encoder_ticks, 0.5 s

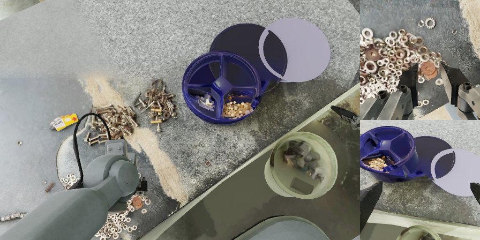R joints -115 79 73 135 18 -31 -41, 295 -331 245, 77 20 -60, 25 -97 0, 100. L joints -21 -44 96 -104 -122 36 -36, 359 201 51, -1 -1 -100, -44 -90 2, 25. Camera 217 141 1009, 25 -14 -96, -48 -88 0
736,2941,2879,3579,2254,1698,1585,100,1804,1552,3144,868,656,2455,1640,25

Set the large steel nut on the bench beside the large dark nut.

736,2941,2879,3579,2254,1698,1585,100,1732,1576,3254,893,725,2444,1751,25
